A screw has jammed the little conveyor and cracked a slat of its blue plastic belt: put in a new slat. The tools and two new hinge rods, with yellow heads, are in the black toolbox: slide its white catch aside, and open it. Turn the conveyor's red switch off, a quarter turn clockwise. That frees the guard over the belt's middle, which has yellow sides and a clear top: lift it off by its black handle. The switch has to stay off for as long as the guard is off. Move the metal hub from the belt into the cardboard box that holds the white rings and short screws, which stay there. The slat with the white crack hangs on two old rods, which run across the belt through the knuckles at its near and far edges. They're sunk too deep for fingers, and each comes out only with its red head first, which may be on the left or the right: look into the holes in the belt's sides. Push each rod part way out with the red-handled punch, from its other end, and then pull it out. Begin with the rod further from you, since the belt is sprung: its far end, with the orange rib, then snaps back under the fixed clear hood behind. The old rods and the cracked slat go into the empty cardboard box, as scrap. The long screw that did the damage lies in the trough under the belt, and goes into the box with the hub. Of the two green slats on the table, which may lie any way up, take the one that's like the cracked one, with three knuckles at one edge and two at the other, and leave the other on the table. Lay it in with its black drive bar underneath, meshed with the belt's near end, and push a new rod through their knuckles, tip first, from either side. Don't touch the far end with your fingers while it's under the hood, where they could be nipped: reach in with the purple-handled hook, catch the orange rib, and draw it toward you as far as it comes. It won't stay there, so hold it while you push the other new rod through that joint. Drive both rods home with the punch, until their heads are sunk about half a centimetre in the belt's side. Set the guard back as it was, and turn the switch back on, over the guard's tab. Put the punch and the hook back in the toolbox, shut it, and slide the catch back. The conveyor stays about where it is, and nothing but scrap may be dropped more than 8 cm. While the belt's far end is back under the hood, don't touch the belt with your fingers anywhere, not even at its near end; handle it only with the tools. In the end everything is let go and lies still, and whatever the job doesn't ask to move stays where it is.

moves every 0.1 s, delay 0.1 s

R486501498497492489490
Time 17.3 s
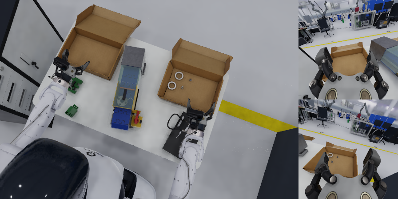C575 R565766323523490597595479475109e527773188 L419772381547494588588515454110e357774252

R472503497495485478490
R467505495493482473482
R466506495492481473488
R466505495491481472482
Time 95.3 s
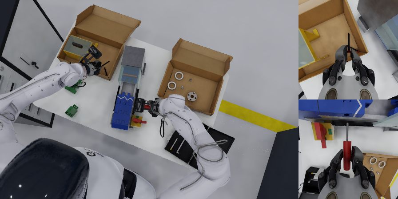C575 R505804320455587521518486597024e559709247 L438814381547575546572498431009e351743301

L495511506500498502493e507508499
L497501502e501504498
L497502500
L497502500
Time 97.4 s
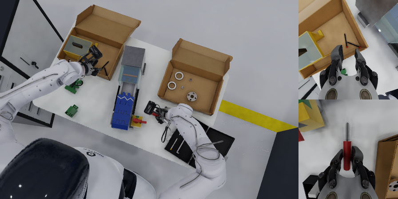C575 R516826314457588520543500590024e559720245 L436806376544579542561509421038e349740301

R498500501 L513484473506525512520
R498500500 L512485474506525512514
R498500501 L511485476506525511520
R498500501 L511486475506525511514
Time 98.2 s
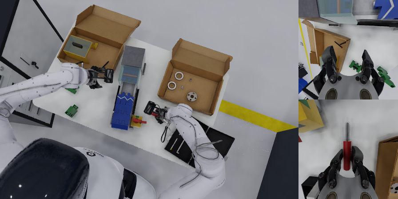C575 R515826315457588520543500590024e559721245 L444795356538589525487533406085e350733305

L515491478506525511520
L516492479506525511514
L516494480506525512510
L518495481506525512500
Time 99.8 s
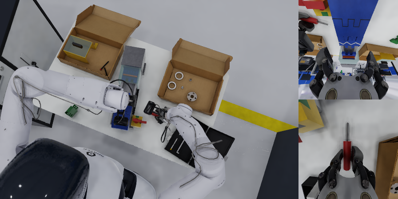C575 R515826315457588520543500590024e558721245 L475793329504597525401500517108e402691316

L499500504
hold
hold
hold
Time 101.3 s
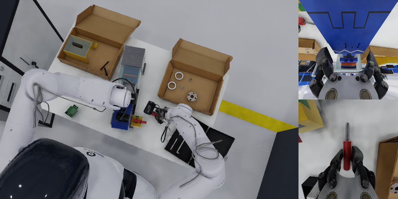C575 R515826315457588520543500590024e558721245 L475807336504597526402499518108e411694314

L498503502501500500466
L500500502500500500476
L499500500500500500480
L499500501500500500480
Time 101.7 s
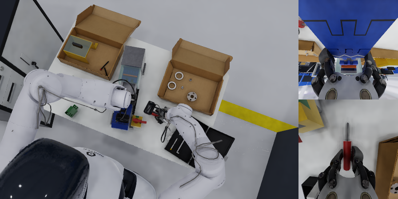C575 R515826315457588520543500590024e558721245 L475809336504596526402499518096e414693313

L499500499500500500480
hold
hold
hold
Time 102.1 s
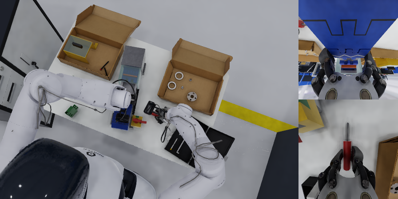C575 R515826315457588520543500590024e558721245 L475809336504596526402499518096e414693313

hold
R500500500500500500514 L500497502
R500500500500500500511 L500493503
R501480499500500500509 L501486506
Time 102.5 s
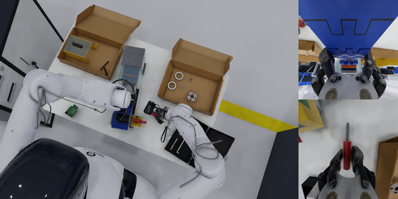C575 R515826315457588520543500590030e559720245 L475809336504597526402499518096e414692313

R503459498 L501480507e505478491
R501454504503491497500 L495471507e500468489
R497461508504481494500 L489465506
R488470510504475493500 L466474507502502499490
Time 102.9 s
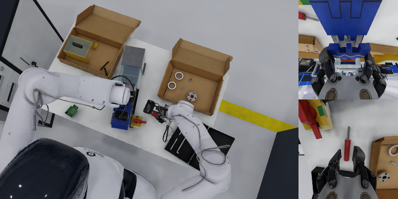C575 R515813314457589517534499594035e561714243 L473800338503597526402499518096e412684311

R483472515505473492500 L446485508503503499490
R483477515505473492495 L441494519503503500490
R484478515505473492495 L451496529503504499490
R483479514505473492495 L463499548504504499490
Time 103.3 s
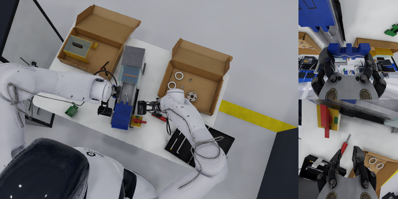C575 R509804318463593506495492600032e556708251 L455794344506595529402499522096e398675311

R479477516505472492500 L471503559505504500490
R477478517505472492500e470476526 L477503568506504499490
R477480517505472492500e465472527 L477505568505504499490
R480486515505472491500 L478510568505503499490
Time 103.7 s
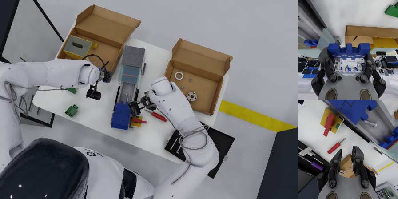C575 R499795323471596498455488588029e546702260 L444794367510593535404499530096e392677313

R480490515505473491500 L479516566505503499490
R478495513504472491500 L487534545504503499490e501543515
R478498513504472491500e453480519 L495549528503502500490e505550514
R476504513504472491500e450485518 L502537507
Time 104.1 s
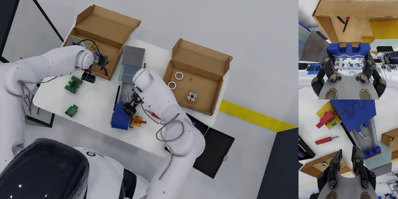C575 R490792328483598495422490562029e531696269 L437803389513590541406498534096e392689317

R477507513505472489500 L503513501
R470511515505472490500 L505499502
R463514516504472491500 L504499501
R477510509502484495500 L504499501
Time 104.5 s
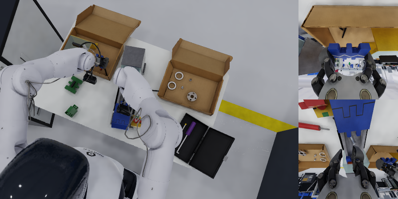C575 R478795334498600498403498525029e513694274 L436809390513591540406498534096e393696319

R493505502500496498500 L504500500
R505500502 L503500500
R502501501
hold
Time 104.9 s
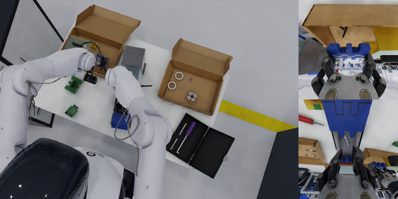C575 R474797336501600499401501516029e506696276 L437809390513591540406498534096e393696319

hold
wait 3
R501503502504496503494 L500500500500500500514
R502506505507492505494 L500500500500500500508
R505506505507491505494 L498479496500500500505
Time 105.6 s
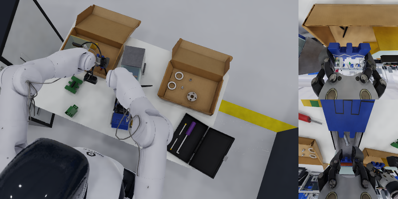C575 R474799336498600503401498512025e507696276 L437809390513591540406498535100e393695319

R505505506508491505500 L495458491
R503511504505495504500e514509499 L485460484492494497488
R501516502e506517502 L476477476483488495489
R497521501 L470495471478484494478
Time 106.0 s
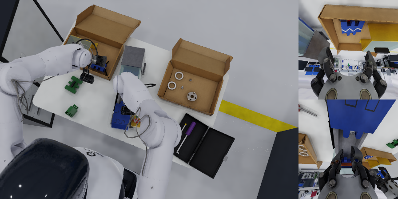C575 R476803338492599511400492501021e513697275 L434798385514593533404504529097e387686317

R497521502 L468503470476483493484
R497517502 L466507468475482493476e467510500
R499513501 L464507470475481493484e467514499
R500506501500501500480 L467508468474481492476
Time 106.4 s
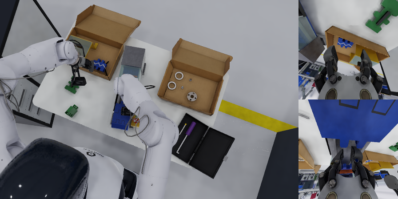C575 R475810339492599510400491502021e512703276 L421799371519598503402519501070e375687316

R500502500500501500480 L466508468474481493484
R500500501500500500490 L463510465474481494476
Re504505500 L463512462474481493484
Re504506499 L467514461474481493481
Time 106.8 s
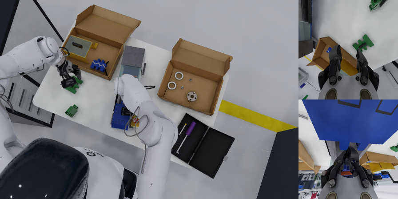C575 R475811339492599511400492502000e512705276 L408802357533590473409524467042e364694315

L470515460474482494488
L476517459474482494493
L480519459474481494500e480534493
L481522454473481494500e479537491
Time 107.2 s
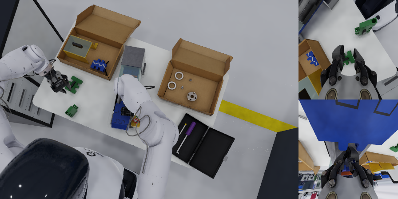C575 R475811339492599510400491502000e512706276 L398808340551572453423514438028e356704313

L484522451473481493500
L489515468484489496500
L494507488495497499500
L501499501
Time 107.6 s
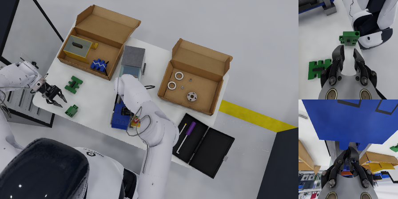C575 R475811339492599510400491502000e513706276 L393815325566554447438499422028e351715310

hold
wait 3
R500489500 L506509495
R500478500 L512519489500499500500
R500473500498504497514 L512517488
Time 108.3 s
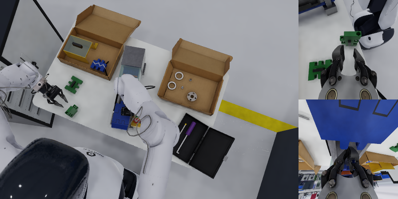C575 R475809339492599510400492502000e513705276 L394817325566554448438500421028e351716311

R501475498496508495510 L510510489
R497476497495509495518 L509506493
R497476497495509495510 L509506492
R497485500498505497506 L506504495499500500473
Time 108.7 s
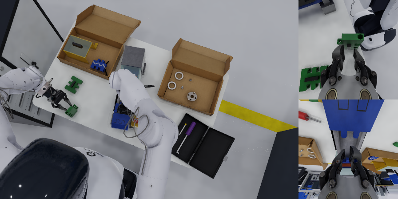C575 R476799337499600503401499514017e511699276 L398821321566554448439500421028e352718311

R497494502 L503501497499500500473
L501500499500500500484
L500500500500500500492
L500500500500500500492
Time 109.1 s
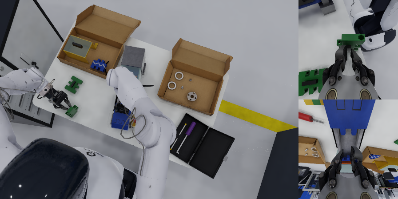C575 R475797337501600502401500517020e509698276 L399822320566553448438499421010e353719311

L500500500500500500492
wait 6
R509493495498514501500
R517486490497529503500
R518486492497534505500
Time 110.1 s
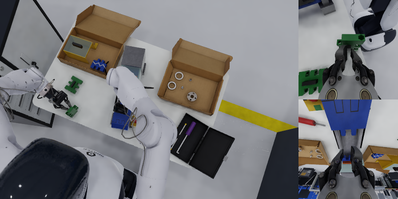C575 R477795336501600501405501531020e511697275 L399822320566553448438499421010e353719311

R513491494496534505500
R510497494496534506500e502488497
R515499497496534504500
R522499500496536502500
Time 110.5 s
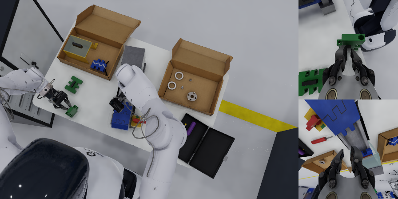C575 R482792333492600497431497572020e518695273 L399822320566553448438499421010e353719311

R523501500496537502500
R525504500496536502500
R525506500496535503500
R523507502497535504495e502496498
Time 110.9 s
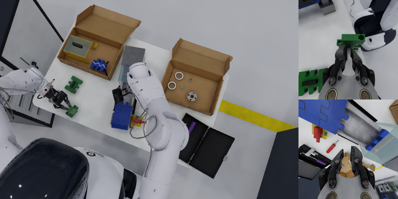C575 R489793333486599496476500597020e518691273 L399822320566553448438499421010e353719311

R520507502496534504495e502498499
R519508502496534502495
R514510503496534503500
R513512502495534504500
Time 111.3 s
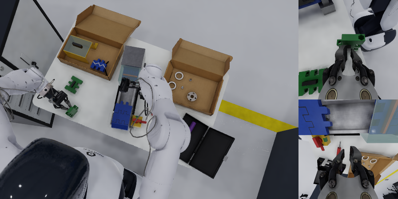C575 R495795335479598501527505596015e520691272 L399822320566553448438499421010e353719311

R511513503496535504500e517513497
R507513503496535504500e519515497
R501513502495534506500
R498517505495533505500
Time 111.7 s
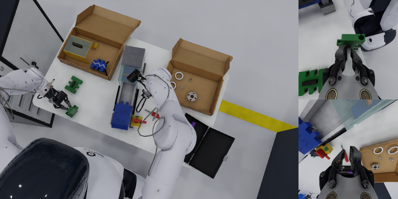C575 R500800338477597507570512570014e525695271 L399822320566553448438499421010e353719311

R499521508496534505500
R496526508496534505500
R496530506496534505500
R493537503497522504500e502538500
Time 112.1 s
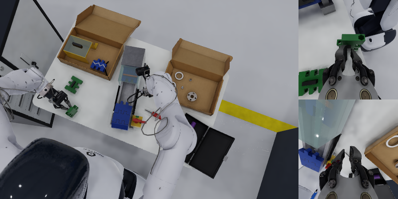C575 R499808342476596514594519527014e527703272 L399822320566553448438499421010e353719311

R491543501498510502500e497544500
R494529499499504502500
R500500500500500500500
R500500500
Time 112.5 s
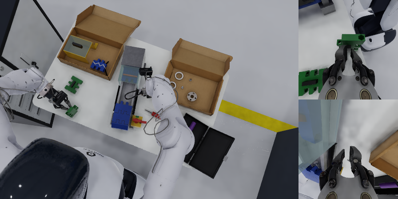C575 R498816344475595517597522513014e527711272 L399822320566553448438499421010e353719311

R500500495
R501501497
hold
hold
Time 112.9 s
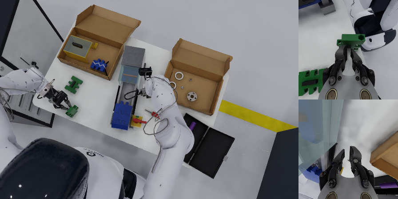C575 R498816344476596517597522514014e527710272 L399822320566553448438499421010e353719311

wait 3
R509487497
R517473494
R521458488505488500500
R518451479510477500500
R517460473512472500505e538461470
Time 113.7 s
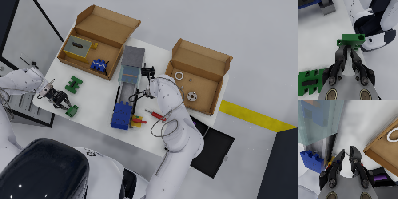C575 R503805340474595518594521526014e534701267 L399822320566553448438499421010e353719311

R517471470513469500505e536473468
R517490464513467501514
R520502461513466501511
R519519463511470500514
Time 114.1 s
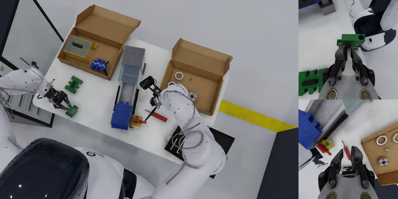C575 R510796327464591522570511570025e547690256 L399822320566553448438499421010e353719311

R516528469510474500509
R510544474506482501505e516532492
R509557478502491501500e511543497
R502538487500497502500
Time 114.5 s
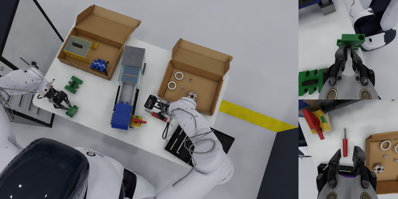C575 R517809316458588520543500590036e554696251 L399822320566553448438499421010e353719311

R499513494
R498499502
hold
hold
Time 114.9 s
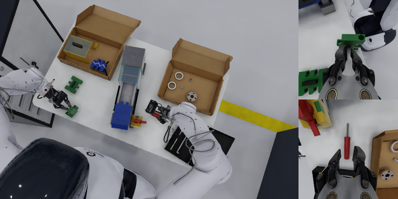C575 R517815313457588519542501591036e555703251 L399822320566553448438499421010e353719311

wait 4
R498514500501501500500
R497528499501503499500
R492532498
R489526501
R492513503500500501473
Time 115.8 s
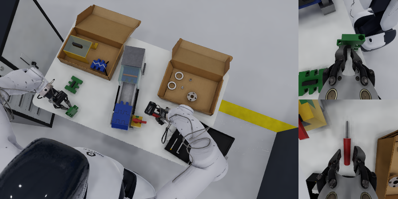C575 R516824314458588521544500590036e554708253 L399822320566553448438499421010e353719311

R497505501500500501473
R499500501500500500483
R499500500500499500487
R499500500500499500487
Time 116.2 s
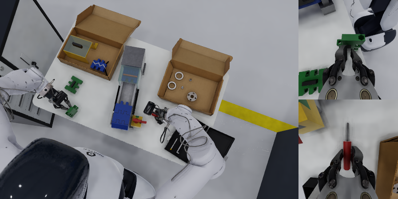C575 R515826314457588521544500590023e553710254 L399822320566553448438499421010e353719311

R499500500500500500487
hold
hold
hold
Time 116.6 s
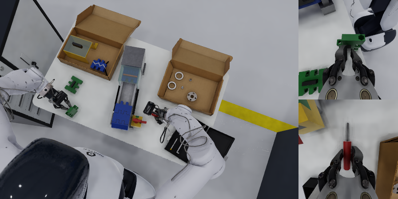C575 R514826314457588521544500590023e553710254 L399822320566553448438499421010e353719311

hold
R500492500
R500484500
R501467502
R502454502
R497451508504491495490
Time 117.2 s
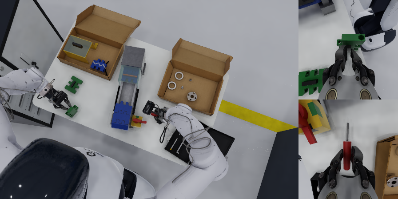C575 R514818313457588520544501590023e554705253 L399822320566553448438499421010e353719311

R493454512506483491490
R486459515508478489490e494476501
R485462517509476489490e492480503
R483463516508476489490
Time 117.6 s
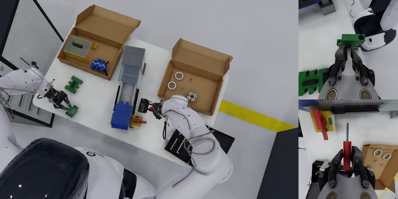C575 R511802317464591517520489597023e553693252 L399822320566553448438499421010e353719311

R483463517509476488490
R483463517509476488490
R484464516508476489490
R484466516508476489490
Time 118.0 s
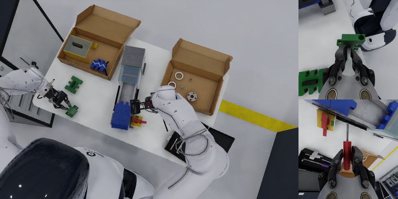C575 R504788322473595517483478596023e547684254 L399822320566553448438499421010e353719311

R484469516509476488490
R481474516509476488490
R479478515508476489490
R476484516508476489490
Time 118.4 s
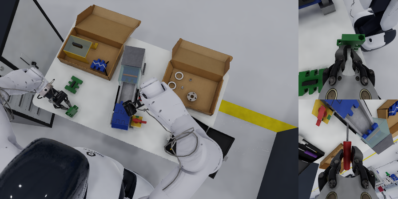C575 R498778328483596520447474581023e539677257 L399822320566553448438499421010e353719311

R475488517508476488490
R471493517508476488490e465487513
R471495517509476488490e463489512
R475501516508476487490
